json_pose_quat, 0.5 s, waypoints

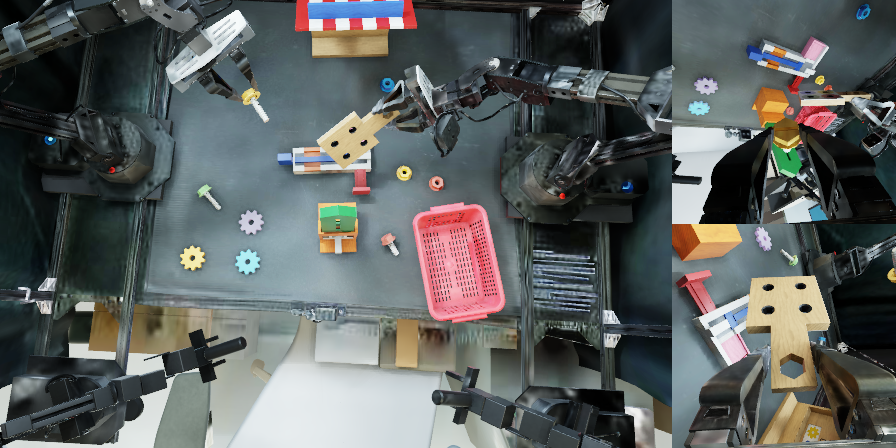R 61 -89 176, -23 85 -48, 28 53 80, 38. L 50 157 282, -17 -44 -88, 56 -78 28, 24. Camera -311 -21 1048, 18 1 -98, 6 -100 0
{"right": {"position": [0.061, -0.089, 0.176], "rotation": [0.173, -0.068, -0.857, -0.480], "gripper": 0.038}, "left": {"position": [0.050, 0.157, 0.282], "rotation": [0.192, 0.931, 0.273, -0.146], "gripper": 0.024}}

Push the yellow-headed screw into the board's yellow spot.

{"right": {"position": [0.010, 0.009, 0.268], "rotation": [0.029, 0.129, -0.793, -0.594], "gripper": 0.021}, "left": {"position": [0.035, 0.144, 0.263], "rotation": [0.197, 0.936, 0.254, -0.143], "gripper": 0.012}}
